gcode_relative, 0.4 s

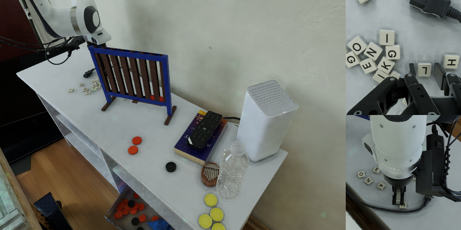R 563 294 15, 0 -1 -100, 70 72 -1, 33. Camera 181 -580 563, 49 54 -69, 71 -71 -5

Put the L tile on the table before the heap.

G91 G1 X0.1 Y0.7 Z0.1 A0.0 B0.0 C0.0 S29.0
